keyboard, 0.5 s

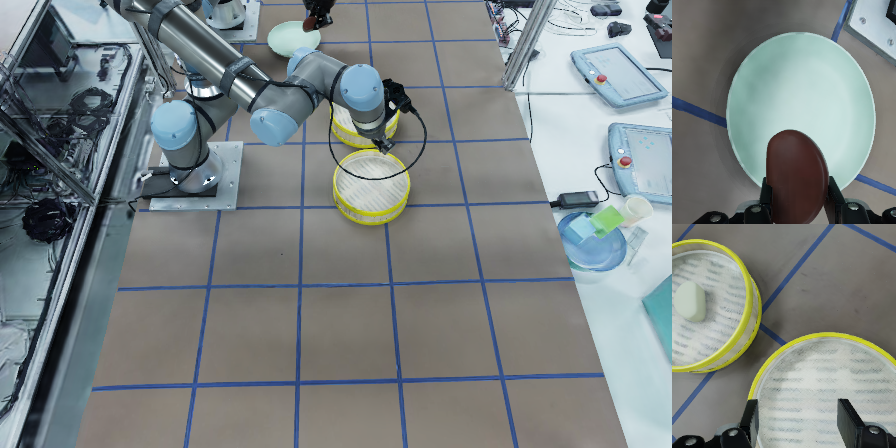R 94 809 696, 17 91 37, 64 19 -75, 58. L -81 890 1295, -33 90 28, -38 -40 83, 36. Camera 1009, -1 87 48, 100 1 0

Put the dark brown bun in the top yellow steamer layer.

R> a2 f4 w121 i10 q22 l10 x1 L> d75 r16 s115 k10 q30 l8
